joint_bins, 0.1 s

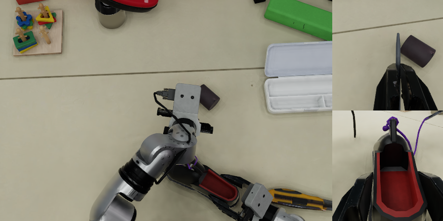R joints 10 -38 12 -10 26 -8 40, 227 -88 44, 55 81 -19, 83 -56 -1, 49. L joints -65 6 -31 20 -71 50 55, 404 -26 85, 75 -13 -65, -17 -99 1, 5. Camera 66 31 930, 36 -1 -93, -3 -100 0

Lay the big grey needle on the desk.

131 126 128 128 128 124 134 20 132 130 127 133 127 130 124 0
